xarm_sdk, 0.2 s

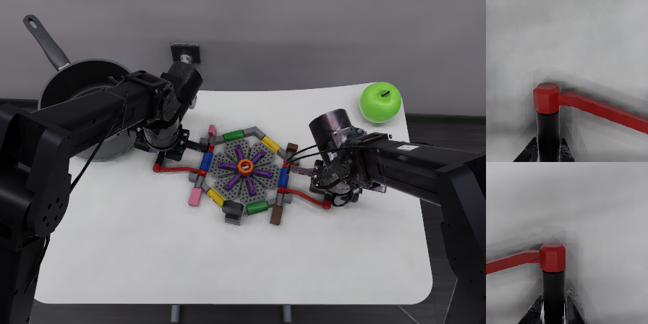R 350 -192 19, 23 -4 -97, -23 -97 -1, 13. L 426 129 18, 14 12 -98, -24 -96 -15, 13. Camera 19 -13 841, 42 -2 -91, 0 -100 2
right.set_servo_cartesian([350.2, -192.2, 18.6, -179.2, -13.2, -13.4])
right.set_gripper_position(129)
left.set_servo_cartesian([426.3, 129.4, 17.9, -171.1, -6.3, -15.0])
left.set_gripper_position(130)

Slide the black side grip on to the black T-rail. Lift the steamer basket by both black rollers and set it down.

right.set_servo_cartesian([349.6, -193.9, 17.7, -179.7, -13.4, -13.3])
right.set_gripper_position(233)
left.set_gripper_position(249)
